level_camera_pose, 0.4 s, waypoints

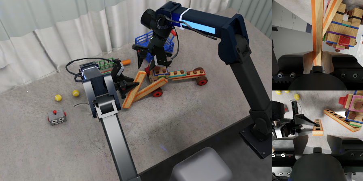R 30 809 707, -38 87 -31, 88 45 18, 48. L -5 877 681, 94 21 26, -30 21 93, 15. Camera 1037, 0 81 59, 100 1 0
R508702427462587469588545518048 L499719420594521526470521593015

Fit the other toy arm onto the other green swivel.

R504709424462587468587545518048 L499719420594521526470521593000
